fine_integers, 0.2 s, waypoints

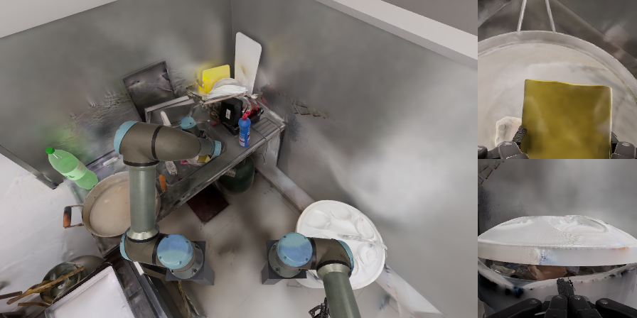R -159 -417 -148, 91 -42 -5, -42 -91 1, 0. L 610 187 -72, 0 -18 -98, -30 -94 17, 69. Camera -173 -19 1099, 54 0 -84, -1 -100 -1
-15928,-41713,-14836,20348,-4417,19295,47,61011,18702,-7207,29313,-4486,341,6941

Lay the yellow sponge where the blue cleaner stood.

-15928,-41756,-14807,20350,-4396,19297,17,60978,18795,-3416,29323,-4487,553,2950
